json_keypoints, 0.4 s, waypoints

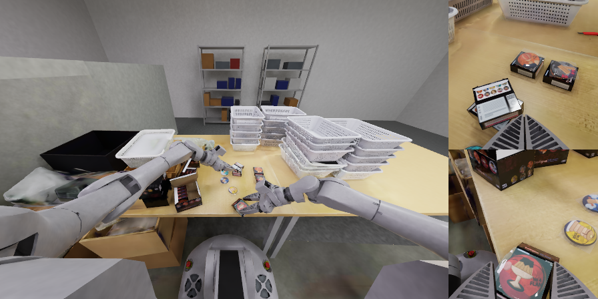R 282 -77 46, 26 66 -71, 93 -37 0, 69. L 504 -28 99, 31 -69 -65, -91 -41 0, 0. Base. Camera -116 24 652, 84 0 -54, 1 -100 0
{"right": {"points": [250.3, -155.7, 131.1, 240.3, -60.5, 46.2, 323.1, -93.1, 46.5]}, "left": {"points": [466.5, 55.1, 176.8, 494.7, -32.3, 98.9, 513.0, -24.2, 99.0]}, "base": [0.0, 0.0, 0.000]}

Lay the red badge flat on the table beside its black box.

{"right": {"points": [251.4, -151.6, 127.1, 241.3, -56.4, 42.1, 324.3, -89.1, 42.4]}, "left": {"points": [466.7, 55.6, 176.1, 495.0, -31.7, 98.1, 513.2, -23.6, 98.2]}, "base": [0.0, 0.0, -0.001]}
